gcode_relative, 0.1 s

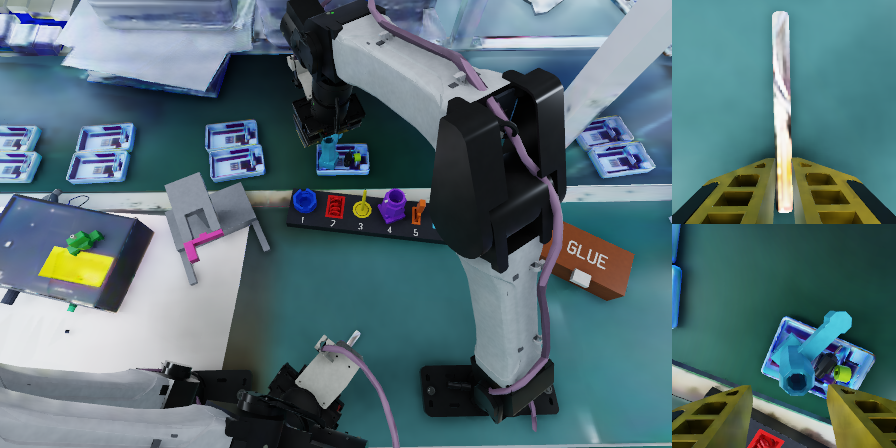R 429 12 94, 23 9 -97, 41 -91 1, 46. L 14 23 13, 34 -28 -90, -63 -77 1, 9. Camera 22 2 590, 41 -1 -91, -2 -100 0

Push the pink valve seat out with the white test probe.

T1 G91 G1 X0.0 Y0.0 Z0.0 A0.0 B0.0 C0.0 S45.9
T2 G91 G1 X0.0 Y0.2 Z-0.3 A-0.1 B0.0 C-0.1 S25.6
